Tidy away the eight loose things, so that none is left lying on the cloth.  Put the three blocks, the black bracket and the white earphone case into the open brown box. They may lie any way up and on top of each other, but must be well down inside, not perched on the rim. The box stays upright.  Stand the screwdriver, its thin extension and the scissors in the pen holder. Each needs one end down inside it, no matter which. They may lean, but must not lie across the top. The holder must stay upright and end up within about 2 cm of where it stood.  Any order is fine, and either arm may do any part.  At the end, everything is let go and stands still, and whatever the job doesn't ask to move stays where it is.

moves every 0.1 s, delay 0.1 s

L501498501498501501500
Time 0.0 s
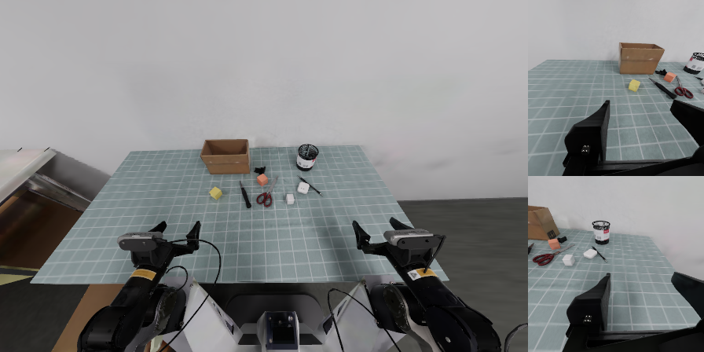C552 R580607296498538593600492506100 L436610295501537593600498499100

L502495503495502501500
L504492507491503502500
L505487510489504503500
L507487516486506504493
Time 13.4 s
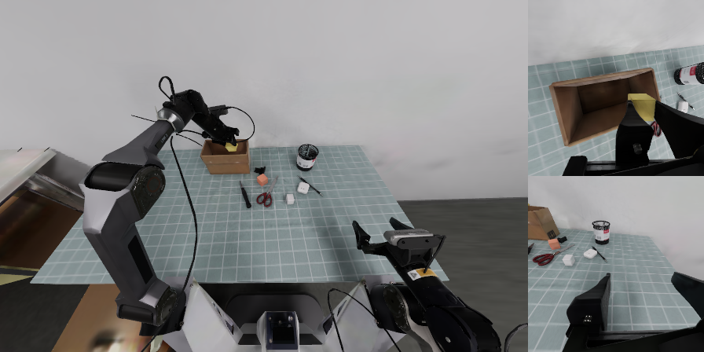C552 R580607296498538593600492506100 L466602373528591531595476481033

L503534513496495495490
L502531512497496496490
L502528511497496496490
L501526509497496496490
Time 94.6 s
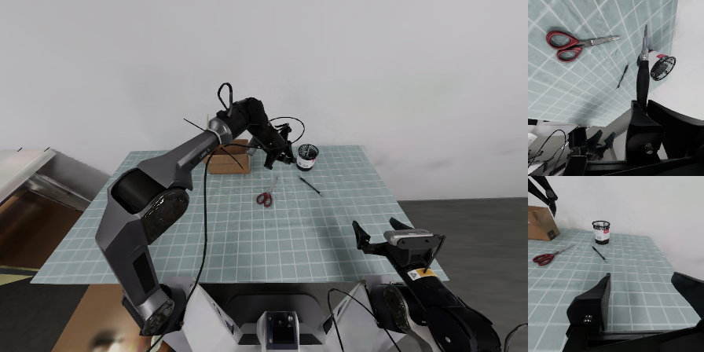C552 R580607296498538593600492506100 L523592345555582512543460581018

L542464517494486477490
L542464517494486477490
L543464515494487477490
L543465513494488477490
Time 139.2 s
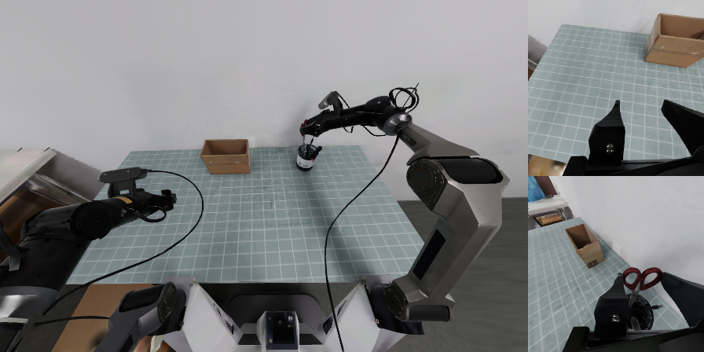C552 R538587384428552545555503584064 L422597308485578560598503520069

R499511497505498502490
R499512498505498503490
R498507499505499503490
R498508500504499503490
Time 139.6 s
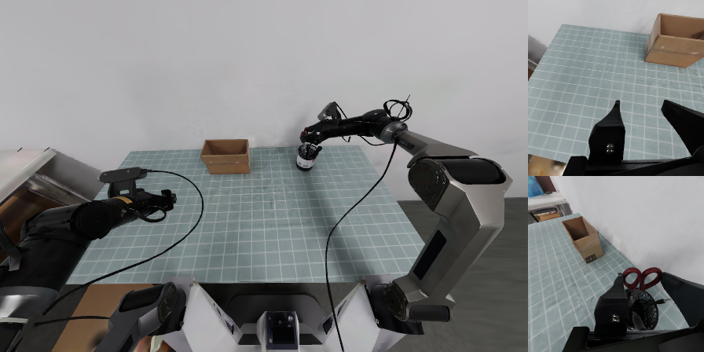C552 R540595382428552546554502584064 L422597308485578560598503520069

R497505501504499502490
R497502501504499502490
R496496501503499503490
R496494501503499502490
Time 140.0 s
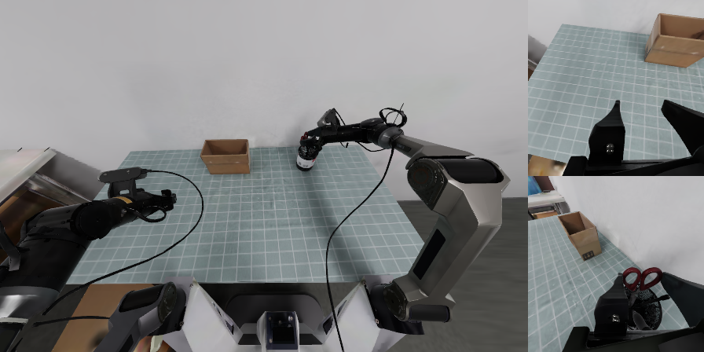C552 R540599382428550547555501583064 L422597308485578560598503520069

R495494500502498502528
R495494500502498501528
R495494500502499501523
R495493500502499502505
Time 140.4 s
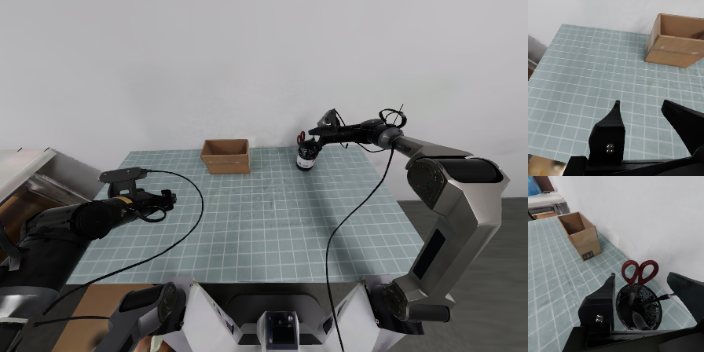C552 R541600382428550548555501583087 L422597308485578560598503520069

R495492500502498502500
R494491500503498502500
R494490500502498502500
R499485497502498502500
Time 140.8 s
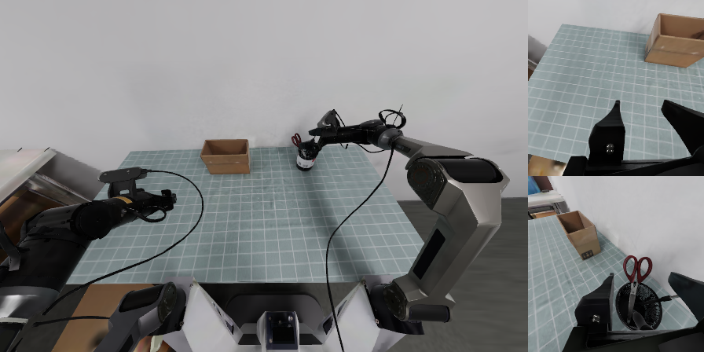C552 R541600382428551548556500583090 L422597308485578560598503520069

R503481494502498502500
R511472489502498502500
R515464483502497502500
R519461477501500501500
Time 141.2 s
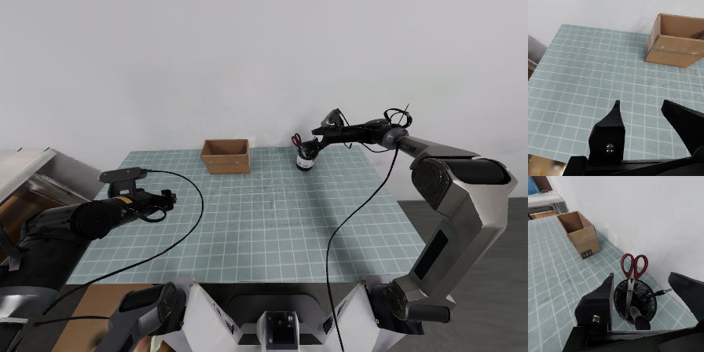C552 R545598381429551548556501583090 L422597308485578560598503520069

R521463472500503501500
R517469474500503501500
R517475471498507500500
R518479468497511499500
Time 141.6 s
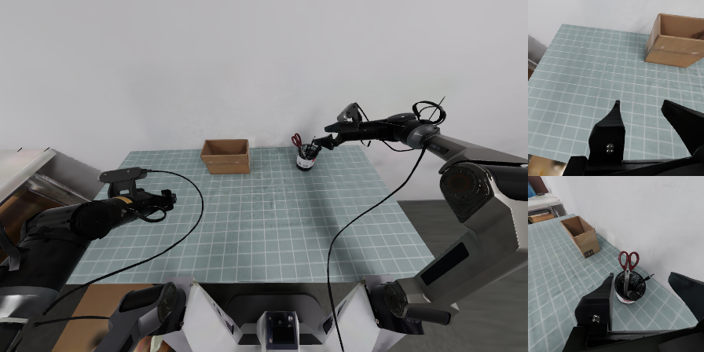C552 R554589373432552552562502579090 L422597308485578560598503520069

R516483471497511499500
R518485472497514498493
R520487470496516498493
R515488476498513498495
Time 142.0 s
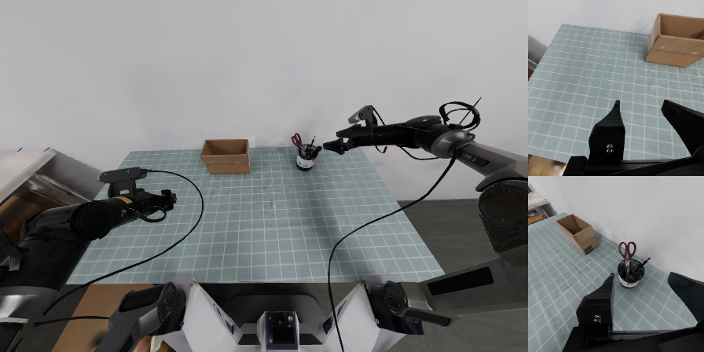C552 R560587363441557557572505569086 L422597308485578560598503520069

R515490475498514498495
R518492471497516498500
R514492476498513499500
R516492475498514498500
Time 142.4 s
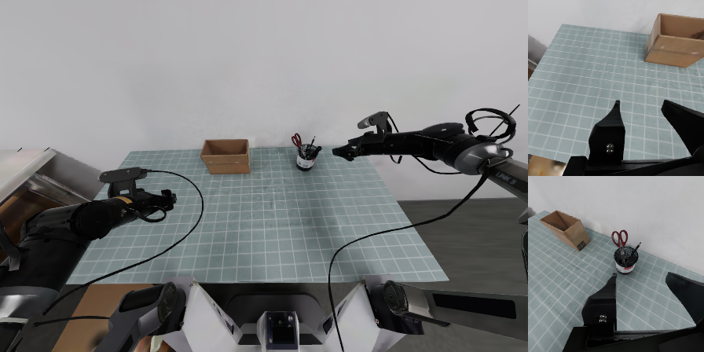C552 R567587354454563563583506555080 L422597308485578560598503520069

R518494472498516498500
R514494476498513499500
R516495475498514498492
R518496472498516498492
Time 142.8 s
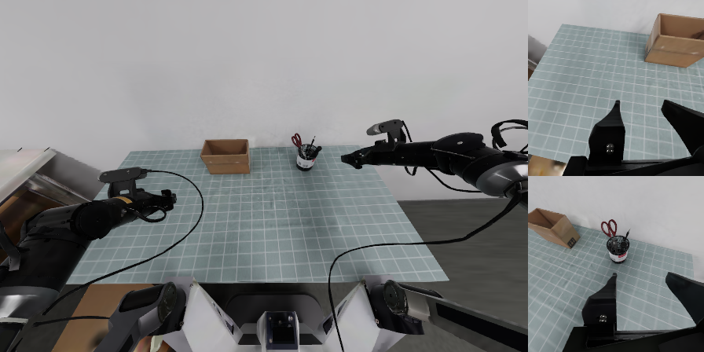C552 R574588344468568566592506539077 L422597308485578560598503520069

R515495476499514498500
R517497474499515498500
R519498471499516498500
R516497475499514499500
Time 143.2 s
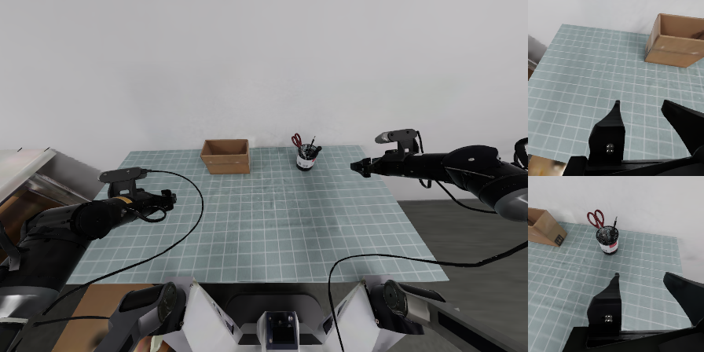C552 R580590336480571568597505523073 L422597308485578560598503520069

R517498474499515498500
R519499472499516498500
R517498476499514498500
R518499475499515498500
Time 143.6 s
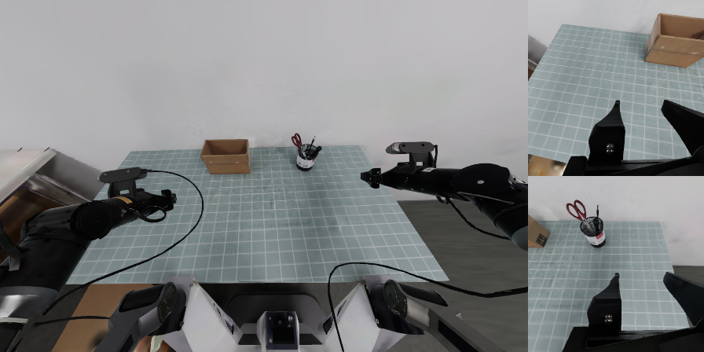C552 R586592326494574567600503505073 L422597308485578560598503520069

R517500474499514498500
R514500476499513499500
R512500478499511499500
R509499482499510499500
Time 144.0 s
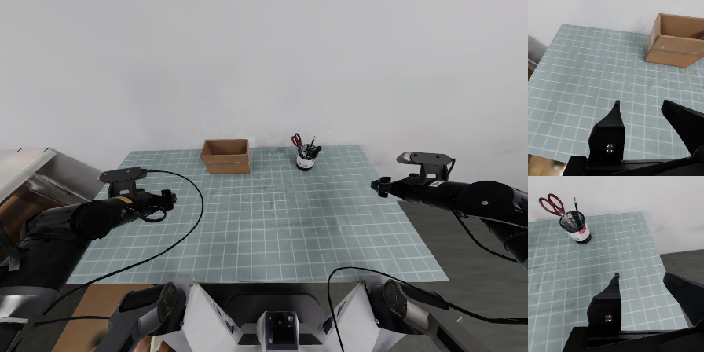C552 R592593318507576565599500489073 L422597308485578560598503520069

R508498484499508499500
R506498487500506499500
R502497491500503499500
R502497493500503500500
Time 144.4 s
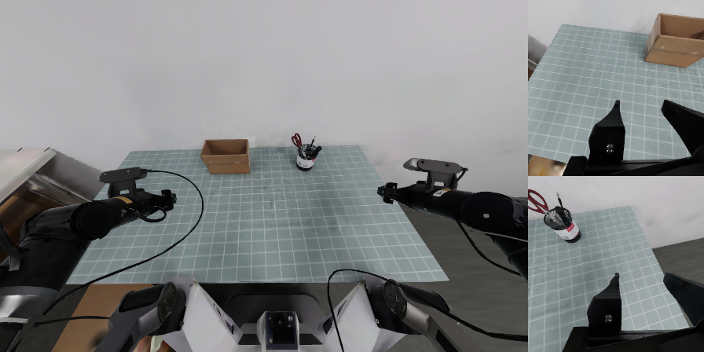C552 R596595313514577563598498480073 L422597308485578560598503520069

R502497493500503500500
R502497493500503499500
R502497492500504499500
R502497492500504499500
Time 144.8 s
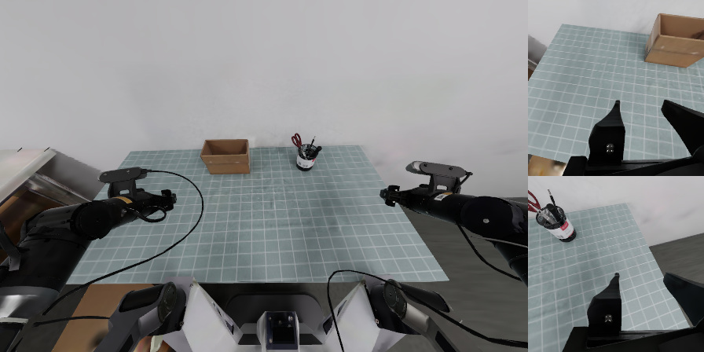C552 R597595310518577561597497475073 L422597308485578560598503520069

R500496495
R498495498
R497495500
R497495500
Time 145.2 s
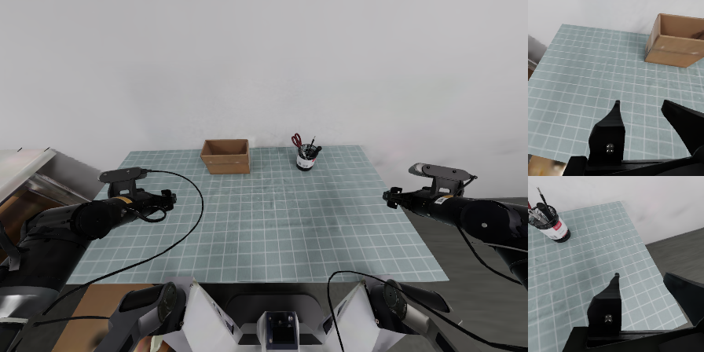C552 R599596309521577560596496471073 L422597308485578560598503520069

R497495500
R496495500
R496495500
R496495500
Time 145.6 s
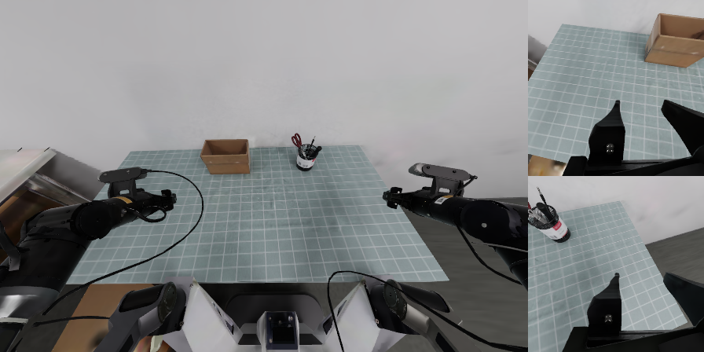C552 R599596309521577560596496471073 L422597308485578560598503520069

R497494500
R497495500
R497495500
R496494501
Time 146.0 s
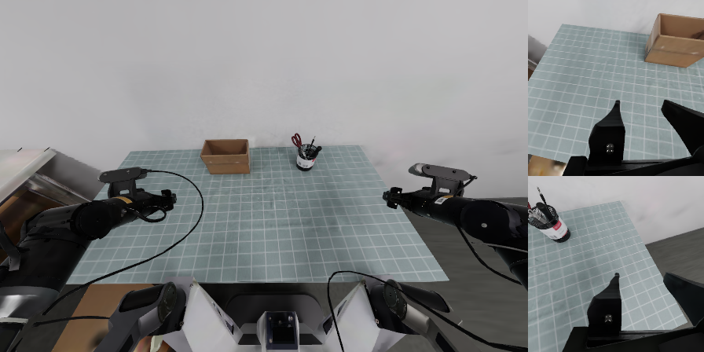C552 R599596309521577560596496471073 L422597308485578560598503520069

R496494501
R496495500
R496495500
R496494500
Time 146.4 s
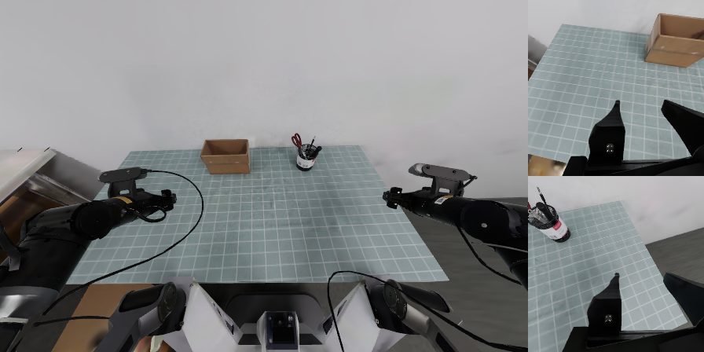C552 R599596309521577560596496471073 L422597308485578560598503520069

R497494500
R497494500
R497494501
R496494501
R496494501
R496494501
R496494501
R497494501
R497494501
R497494501
R496494501
R496494501
R497494500
R497494501
R497494501
R496494501
R496494501
R497494501
R497494501
done
